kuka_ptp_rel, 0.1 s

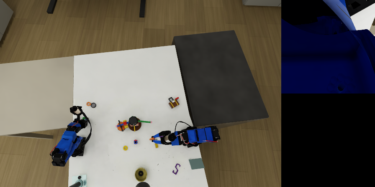R joints 12 -71 85 15 91, -7 -105 94, 0 88 -48, 100 -2 -3, 9. L joints -88 -53 87 25 91, 151 289 19, 50 -7 -86, 18 98 2, 41. Camera -25 -43 894, 33 -1 -94, -8 -100 -1

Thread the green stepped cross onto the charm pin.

R: GRIP(0.0)
L: PTP_REL {A1 -0.02, A2 1.86, A3 0.46, A4 -2.28, A5 -0.01}
L: GRIP(41.5)
